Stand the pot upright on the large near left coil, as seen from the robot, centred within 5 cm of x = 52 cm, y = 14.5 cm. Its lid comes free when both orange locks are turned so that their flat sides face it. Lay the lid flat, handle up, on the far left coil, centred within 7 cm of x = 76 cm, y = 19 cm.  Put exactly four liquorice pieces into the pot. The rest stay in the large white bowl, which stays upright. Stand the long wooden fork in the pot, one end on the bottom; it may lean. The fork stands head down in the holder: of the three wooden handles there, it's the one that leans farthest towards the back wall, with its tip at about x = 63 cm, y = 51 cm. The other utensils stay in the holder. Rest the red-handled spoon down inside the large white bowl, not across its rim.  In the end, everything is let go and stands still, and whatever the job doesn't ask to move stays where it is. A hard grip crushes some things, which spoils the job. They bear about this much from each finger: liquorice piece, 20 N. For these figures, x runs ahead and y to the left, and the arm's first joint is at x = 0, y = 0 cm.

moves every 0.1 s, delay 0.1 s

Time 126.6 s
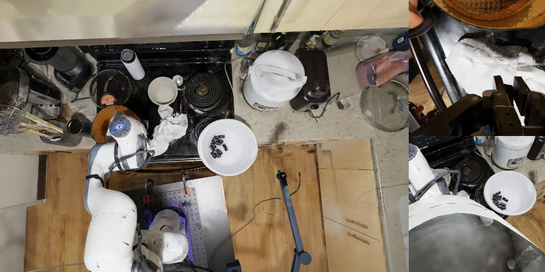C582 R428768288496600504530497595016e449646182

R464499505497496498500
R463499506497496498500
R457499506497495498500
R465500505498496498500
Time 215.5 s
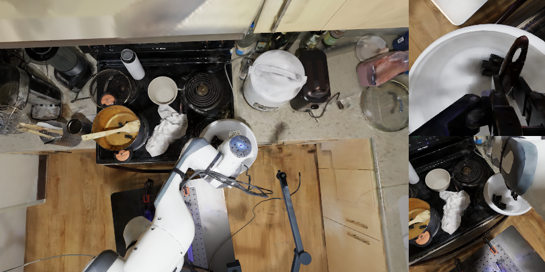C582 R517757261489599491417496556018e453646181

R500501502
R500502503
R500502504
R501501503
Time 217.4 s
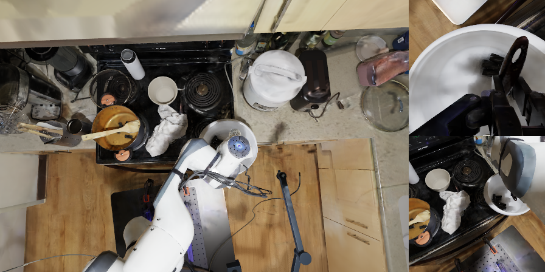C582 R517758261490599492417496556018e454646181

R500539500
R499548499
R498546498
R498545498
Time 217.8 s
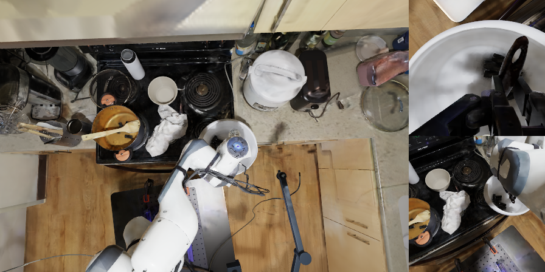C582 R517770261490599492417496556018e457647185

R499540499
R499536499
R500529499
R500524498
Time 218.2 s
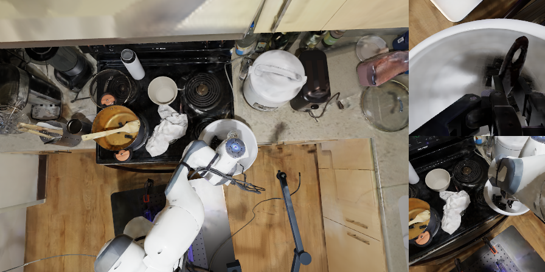C582 R517782262489599491417496556018e462648191

R500519498
R499516498
R499513498
R499510498
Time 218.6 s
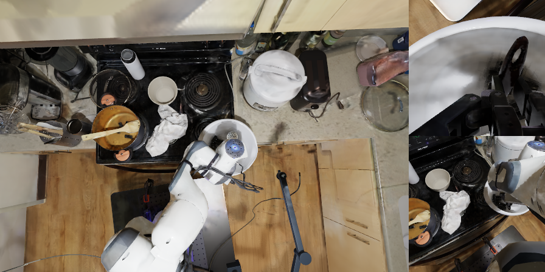C582 R517787262489599491417496556018e465648194

R499509498
R499509498
R499510498
R499509498
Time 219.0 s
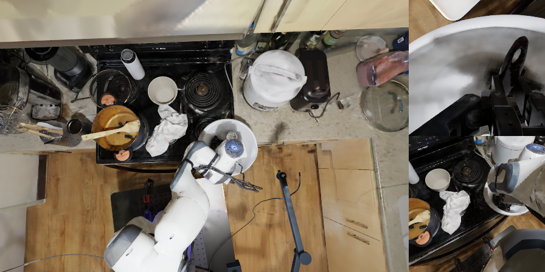C582 R517790262489599491417496556018e466649196

R499506498
R499503497
R499501497
R499500498
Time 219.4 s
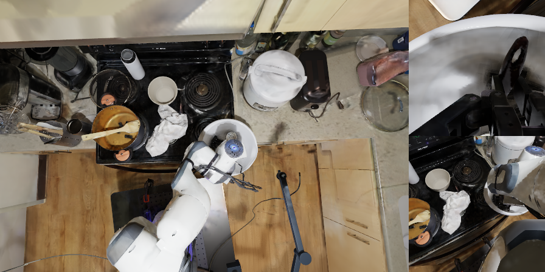C582 R517791262489599491417496556018e467649197

R499500498
R499500498
hold
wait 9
R499499500500500500518
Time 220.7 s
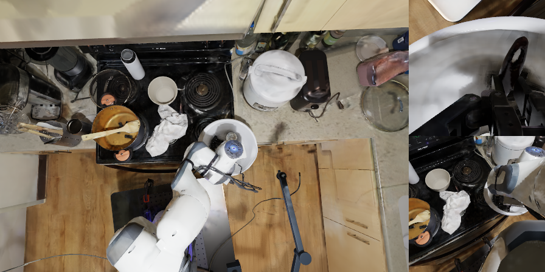C582 R517791261489599491417496556018e467649196

R500500500500500501518
R500500500500500501518
R500500500500500501510
hold
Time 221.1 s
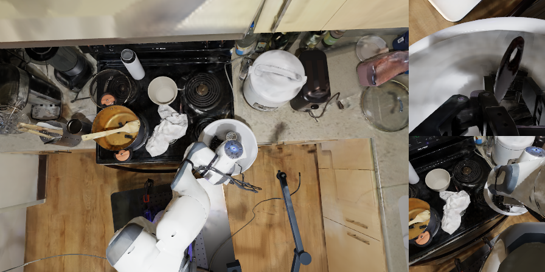C582 R517791261490599492417496556036e467649196

hold
hold
hold
hold
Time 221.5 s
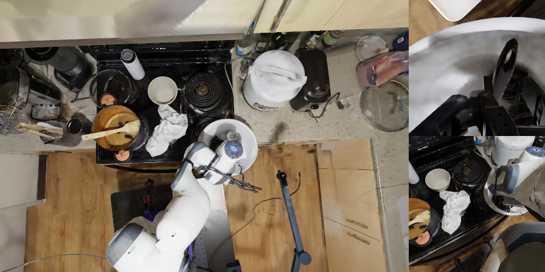C582 R517791261490599492417496556036e467649196

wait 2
R501485501
R502469503
R503448504
R503432505
R502424503
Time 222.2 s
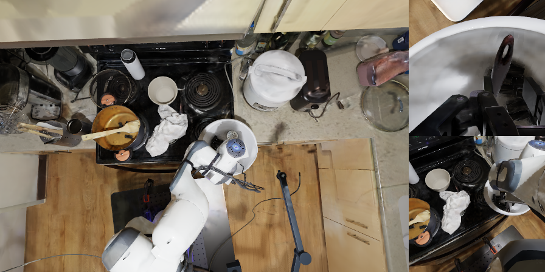C582 R518781262489599491417496556036e463648191

R500422501
R498430500
R497439500
R498461501
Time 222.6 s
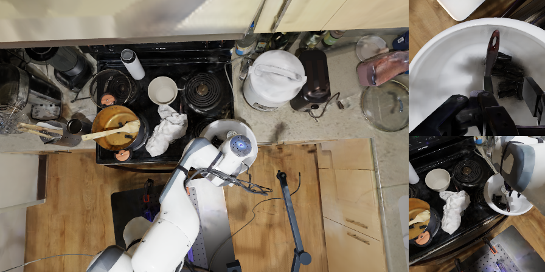C582 R518759262490599492417496555036e455646183

R498480501
R499494502
R499501502
R500501502
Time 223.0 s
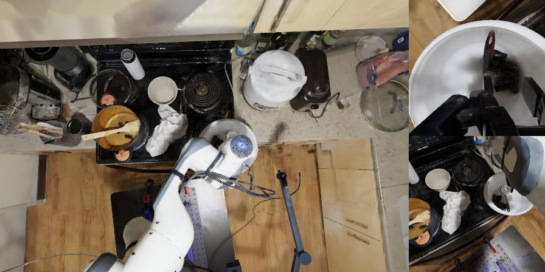C582 R518754262490599492417496555036e453646179

R500501502
R501501503
R501501503
R501501503
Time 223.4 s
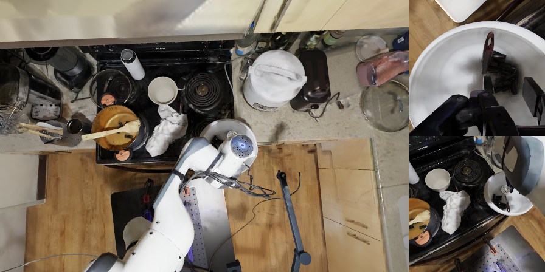C582 R518754262489599492417495555036e453646180

R501501502
hold
hold
hold
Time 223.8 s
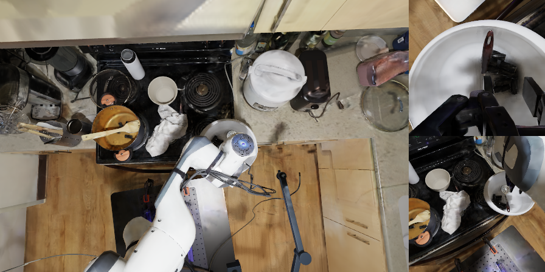C582 R518754262489599491417495555036e454646181

hold
hold
hold
hold
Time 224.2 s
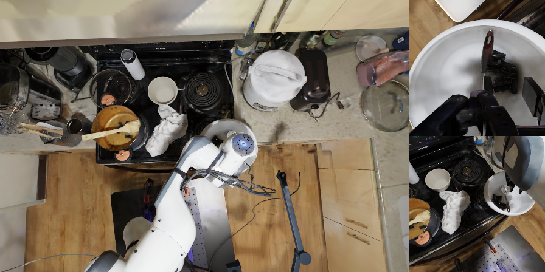C582 R518754262489599491417495555036e454646181

hold
hold
hold
hold
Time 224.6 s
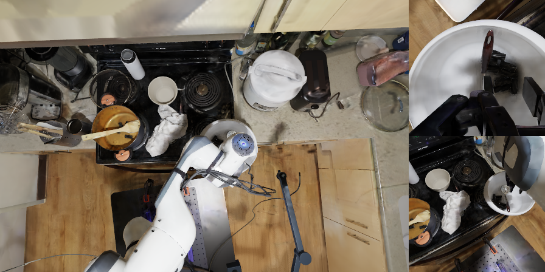C582 R518754262489599491417495555036e454646181

hold
hold
hold
hold
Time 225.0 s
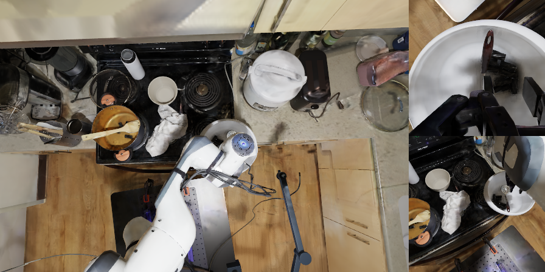C582 R518754262489599491417495556036e454646181

done
